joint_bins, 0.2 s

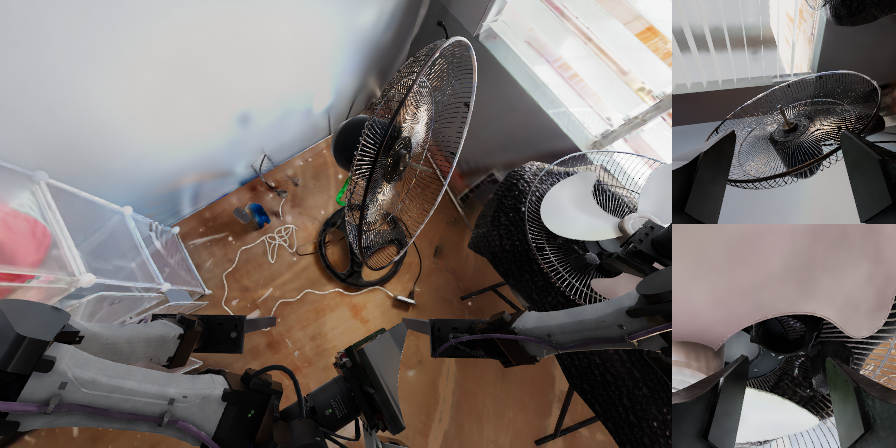R joints -55 109 81 -63 20 84, 174 -603 69, -30 -18 -94, -65 75 6, 63. L joints -109 80 44 20 -47 76, 18 -82 241, 47 -86 -18, -12 14 -98, 87. Camera 57 -9 726, 27 2 -96, 2 -100 -2

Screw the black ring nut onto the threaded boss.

127 129 126 131 128 127 186 128 128 128 128 128 128 255
